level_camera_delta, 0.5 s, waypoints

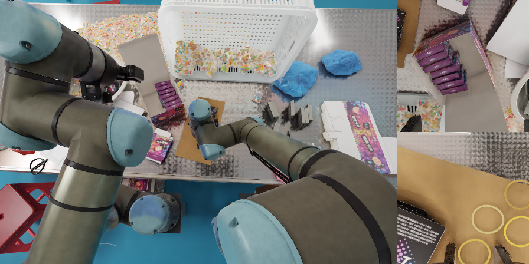R -5 831 287, 0 100 0, 4 0 -100, 36. L -226 435 342, 0 89 46, -100 0 0, 88. Camera 852, -1 93 37, 100 2 0

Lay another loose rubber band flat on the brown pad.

R547459486500498500501
